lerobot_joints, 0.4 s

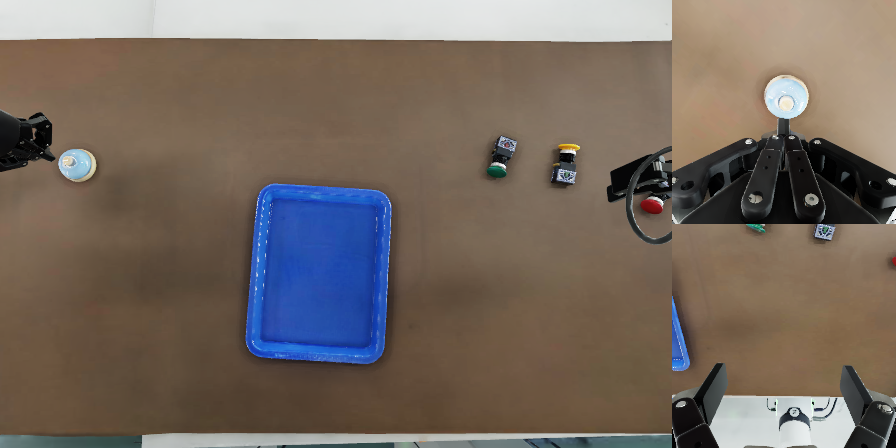R joints -1 2 2 -90 1 86 4, 539 -390 335, -11 2 -99, -2 -100 -2, 87. L joints 0 22 4 -95 -2 118 -32, 658 512 106, -1 0 -100, 67 -74 -1, 0. Camera 446 5 866, 11 -1 -99, -1 -100 1
{"right_j1.pos": -1.1, "right_j2.pos": 2.2, "right_j3.pos": 1.5, "right_j4.pos": -90.0, "right_j5.pos": 1.3, "right_j6.pos": 85.7, "right_j7.pos": 3.5, "right_grip.pos": 100, "left_j1.pos": 0.4, "left_j2.pos": 22.4, "left_j3.pos": 3.8, "left_j4.pos": -94.8, "left_j5.pos": -1.9, "left_j6.pos": 118.3, "left_j7.pos": -32.0, "left_grip.pos": 1}

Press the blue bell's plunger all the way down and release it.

{"right_j1.pos": -1.1, "right_j2.pos": 2.2, "right_j3.pos": 1.5, "right_j4.pos": -90.0, "right_j5.pos": 1.3, "right_j6.pos": 85.7, "right_j7.pos": 3.5, "right_grip.pos": 100, "left_j1.pos": 0.0, "left_j2.pos": 23.4, "left_j3.pos": 4.1, "left_j4.pos": -93.2, "left_j5.pos": -1.8, "left_j6.pos": 118.1, "left_j7.pos": -33.0, "left_grip.pos": 0}
